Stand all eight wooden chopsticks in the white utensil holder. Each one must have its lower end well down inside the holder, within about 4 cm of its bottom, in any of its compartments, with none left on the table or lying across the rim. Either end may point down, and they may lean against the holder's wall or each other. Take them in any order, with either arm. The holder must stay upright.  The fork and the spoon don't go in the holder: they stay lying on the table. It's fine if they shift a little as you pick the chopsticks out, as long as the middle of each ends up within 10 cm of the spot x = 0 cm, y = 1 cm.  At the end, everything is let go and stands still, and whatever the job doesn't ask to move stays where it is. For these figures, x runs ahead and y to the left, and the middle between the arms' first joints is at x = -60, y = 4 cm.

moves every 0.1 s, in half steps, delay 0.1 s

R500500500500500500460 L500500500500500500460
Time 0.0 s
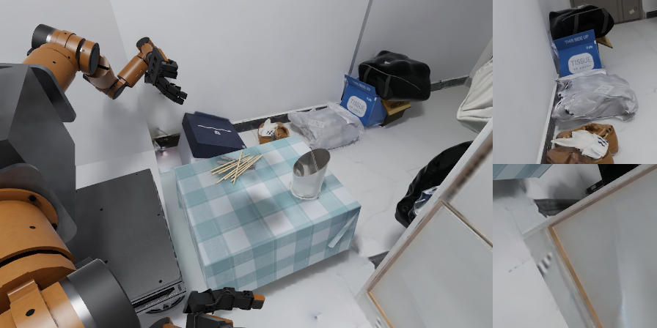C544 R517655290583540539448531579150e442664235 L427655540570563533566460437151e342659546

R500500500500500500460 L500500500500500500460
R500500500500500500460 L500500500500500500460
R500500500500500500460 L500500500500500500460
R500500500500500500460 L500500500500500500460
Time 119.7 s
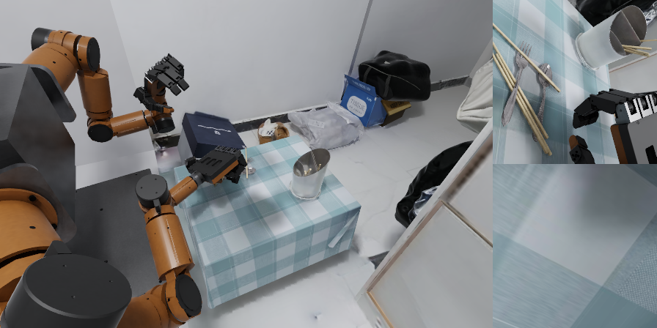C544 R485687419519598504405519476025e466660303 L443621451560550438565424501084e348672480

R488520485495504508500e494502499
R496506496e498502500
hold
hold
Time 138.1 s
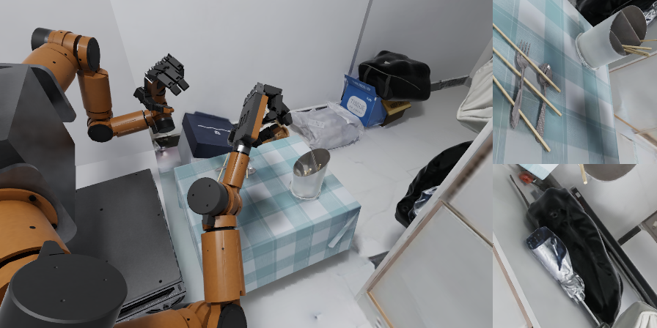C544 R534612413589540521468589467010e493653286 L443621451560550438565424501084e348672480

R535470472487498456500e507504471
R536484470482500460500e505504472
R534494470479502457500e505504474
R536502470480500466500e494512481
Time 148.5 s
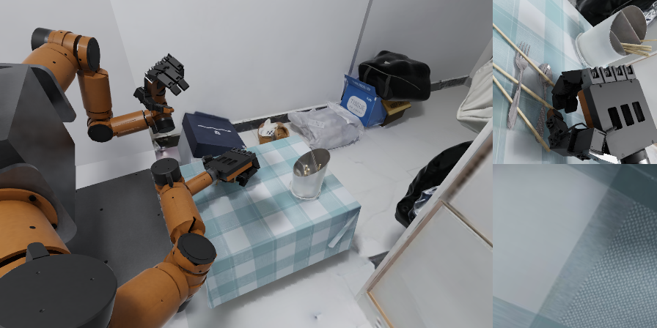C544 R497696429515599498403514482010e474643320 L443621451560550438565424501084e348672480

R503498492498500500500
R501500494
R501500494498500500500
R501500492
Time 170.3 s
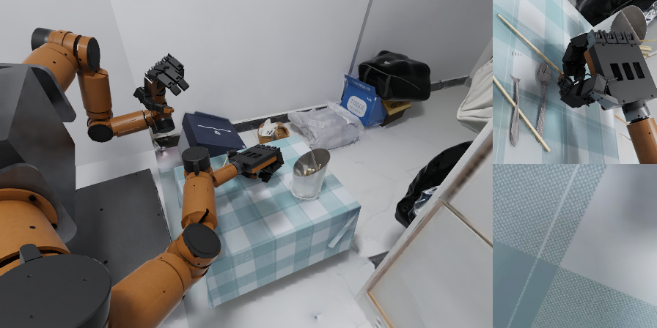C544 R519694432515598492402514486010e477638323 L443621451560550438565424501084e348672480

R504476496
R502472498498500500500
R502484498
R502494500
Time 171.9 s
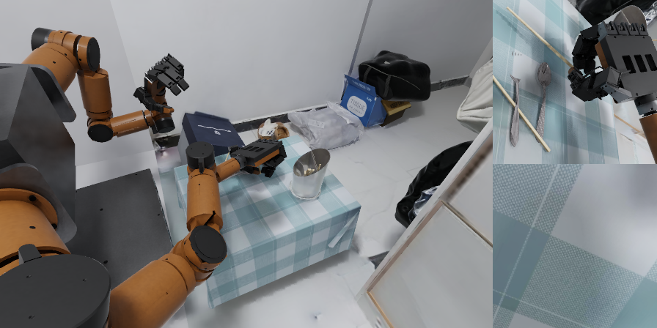C544 R524685434522597492404520480010e482638320 L443621451560550438565424501084e348672480

R556426518507476473500e544502465
R561410513506472466500e551502455
R564396503503470458500e556500446
R563386493501470452500e557498440
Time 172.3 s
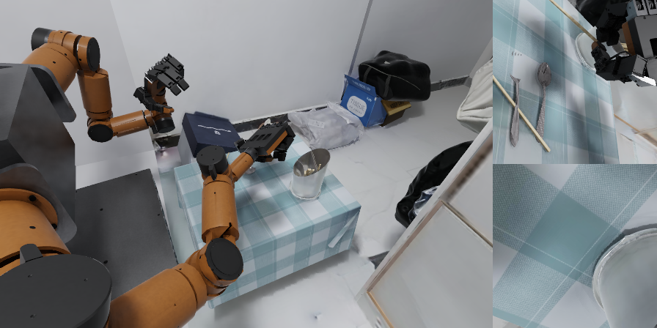C544 R537662437551586505423548459010e494638309 L443621451560550438565424501084e348672480

R559382478498470445500e558494432
R552382464492470441500e557492424
R546384449489474436500e553488419
R539392438487478434500e547486417
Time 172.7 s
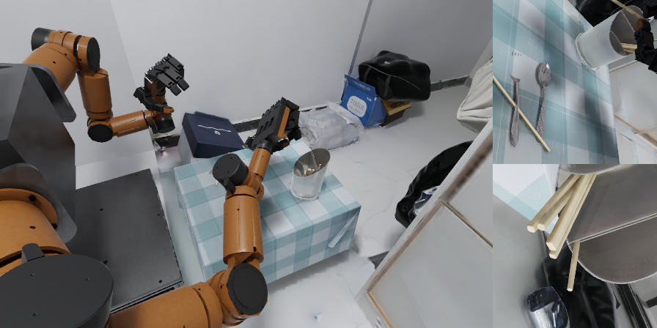C544 R546639430579559514457571444010e504636295 L443621451560550438565424501084e348672480

R532404429483480434500e541482416
R526420424479486435500e535480417
R525430420475490435500e529478421
R523442420474494441500e520482426
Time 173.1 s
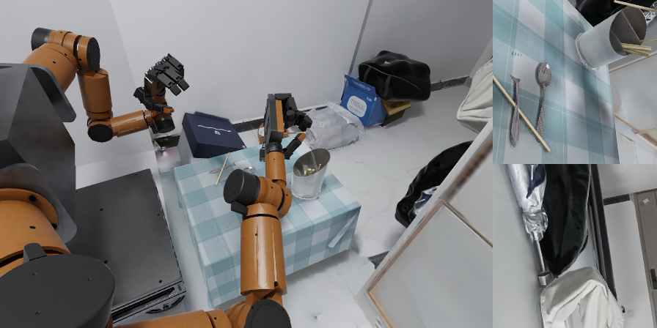C544 R551621415597517520502570429010e511632278 L443621451560550438565424501084e348672480

R524452424476496443500e518480432
R522462432479498453500e513480441
R516470443484502464500e507484453
R513478457487502472500e504488466
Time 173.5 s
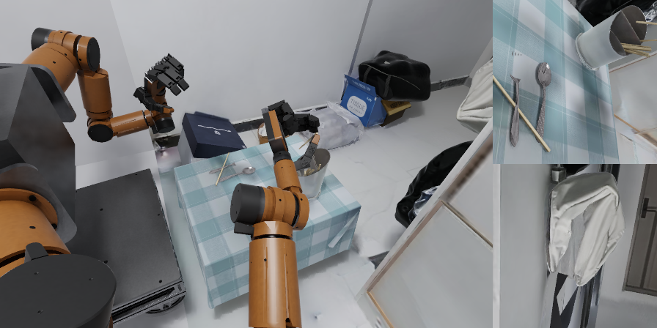C544 R555613400597484521526553419010e514628266 L443621451560550438565424501084e348672480

R509488475492500485500e502492480
R505494491e501496492
hold
hold
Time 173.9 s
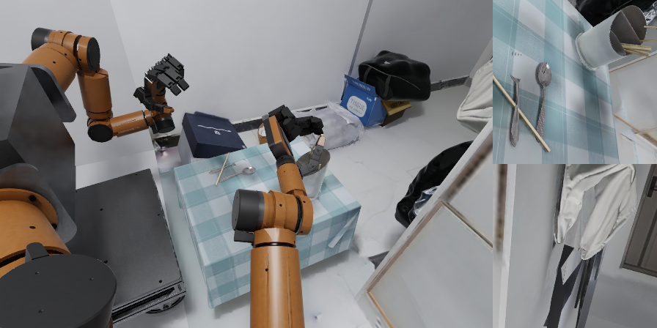C544 R556611397595479521529548417010e515627263 L443621451560550438565424501084e348672480

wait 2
R501508506498502502500e499502508
R507532525492504503500e497510530
R511558549485506504500e492518557
R511578564479508506500e485522581
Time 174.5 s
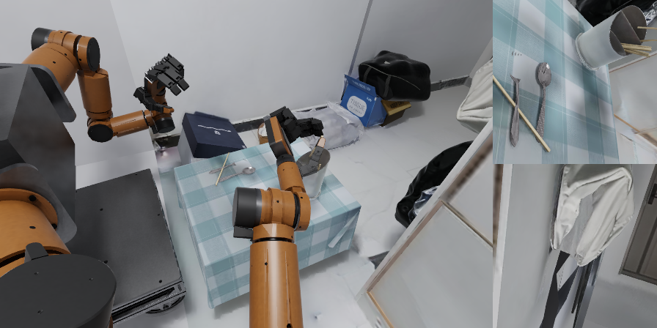C544 R558618402597483519525543413010e513629270 L443621451560550438565424501084e348672480

R506590571475512505500e478524592
R498590570473514505500e471520599
R491582565473514503500e465516595
R486568553478514502500e465512583
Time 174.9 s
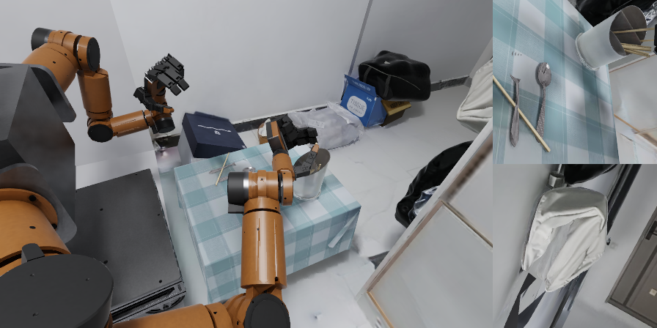C544 R560638416599490511513526404010e509633288 L443621451560550438565424501084e348672480

R484548538484512498500e469508563
R490524521490506499500e482504536
R495508509e492500515
hold
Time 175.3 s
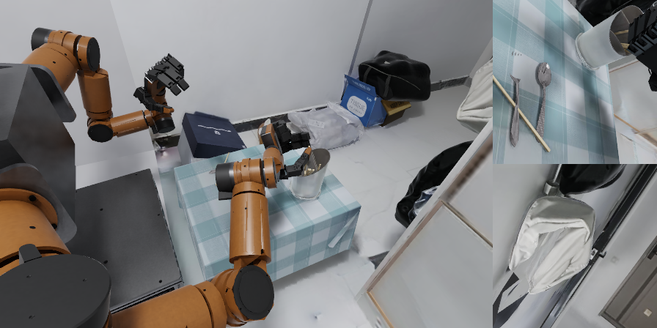C544 R558644421599490507508517402010e504634298 L443621451560550438565424501084e348672480

hold
hold
hold
R500500500502500500515
R500500500502500500515
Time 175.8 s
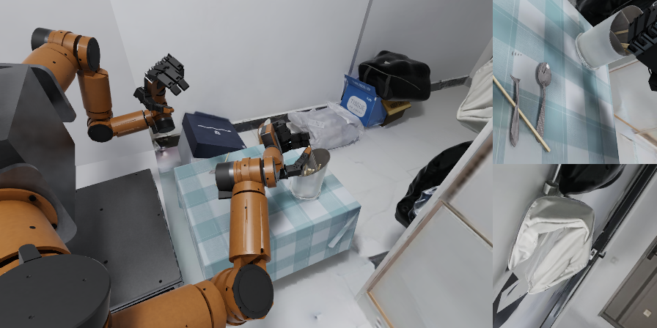C544 R558644421599490507508518402020e504634298 L443621451560550438565424501084e348672480

R500502500500500500505
hold
hold
hold
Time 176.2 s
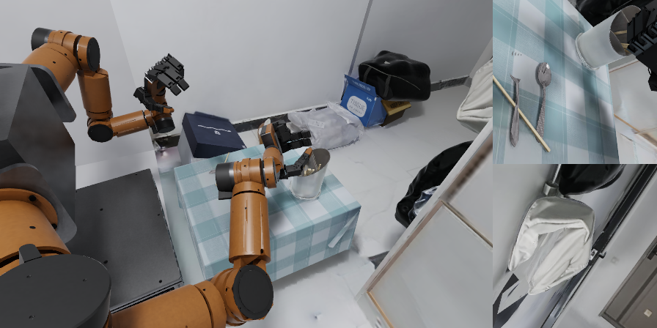C544 R558644421599490507508518402026e504634298 L443621451560550438565424501084e348672480

R498488498
R499476494
R499472494
R498476496
R498476496
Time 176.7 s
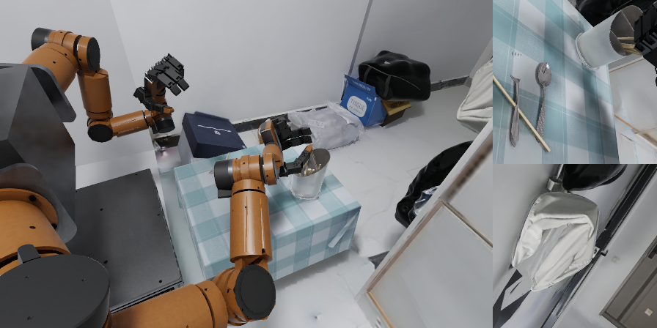C544 R557639420599490507508518402026e505633298 L443621451560550438565424501084e348672480

R499474494e495504508
R499472494e493506509
R496478496
R500488498
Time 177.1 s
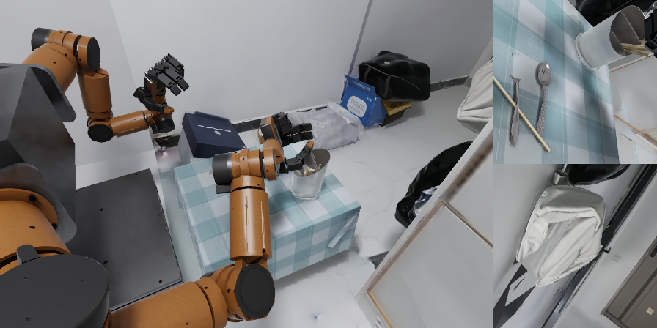C544 R557634419599490507508518402026e505633299 L443621451560550438565424501084e348672480

hold
hold
hold
R496500504e500500502
R482502514504496504500e498502502
